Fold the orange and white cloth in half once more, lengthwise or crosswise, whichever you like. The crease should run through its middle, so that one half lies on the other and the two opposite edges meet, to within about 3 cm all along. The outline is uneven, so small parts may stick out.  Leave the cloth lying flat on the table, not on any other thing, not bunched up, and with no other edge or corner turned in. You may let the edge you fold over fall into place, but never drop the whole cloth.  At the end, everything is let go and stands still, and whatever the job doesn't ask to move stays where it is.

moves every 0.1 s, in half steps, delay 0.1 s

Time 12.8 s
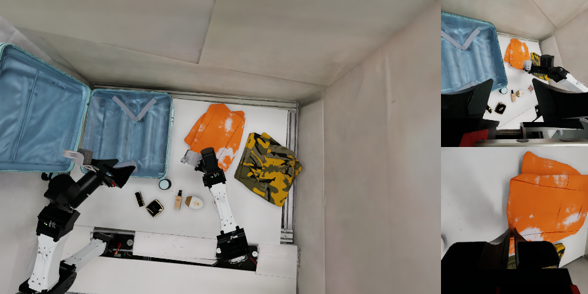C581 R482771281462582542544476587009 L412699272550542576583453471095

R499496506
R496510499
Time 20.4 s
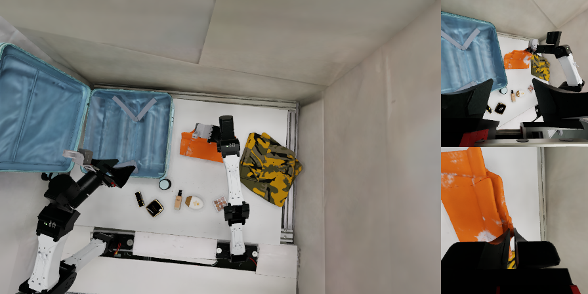C581 R493762316454577544525464590009 L412699272550542576583453471095

R513506513505500493492
R516500527510500491492
R520502543519502492520
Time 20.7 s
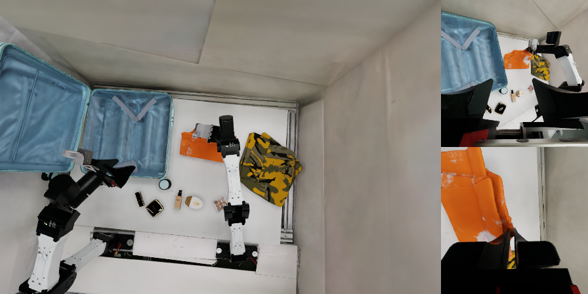C581 R493762317454577545524462589009 L412699272550542576583453471095

R522506550522502491520
R522510552528502489521
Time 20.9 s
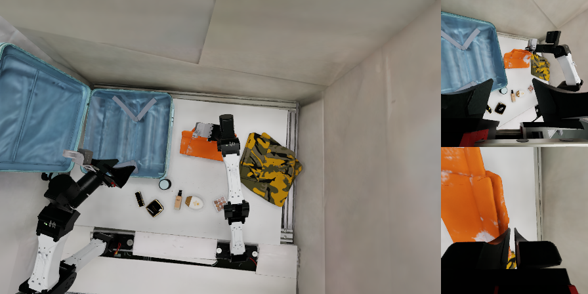C581 R496764322457576549523456587026 L412699272550542576583453471095

R516504543529502491506
R502456528534500494512
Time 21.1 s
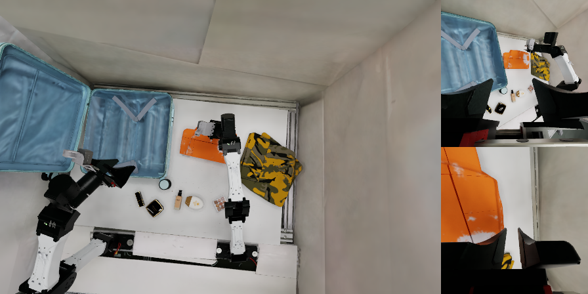C581 R498770324460576551522453586031 L412699272550542576583453471095

R494392520542500495509
R492340481541500499506
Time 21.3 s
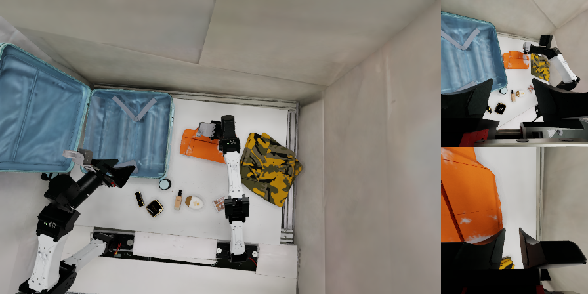C581 R499776325462576553520451585039 L412699272550542576583453471095

R488326476537500502500
R487334480532500505500
